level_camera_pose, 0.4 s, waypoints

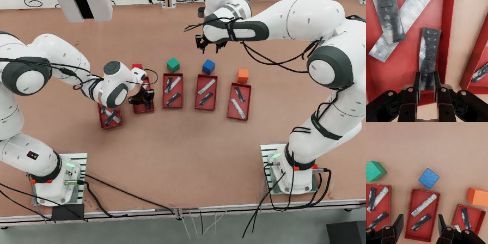R 119 989 781, 0 100 0, 100 0 4, 57. L -181 1191 623, 27 96 6, 93 -28 23, 21. Camera 1214, 0 92 40, 100 0 0
R530747445500600500600500504057 L455798406527596506593472523021

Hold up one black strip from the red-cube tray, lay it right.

R530747445500600500600500504058 L455798406527596507593472524000
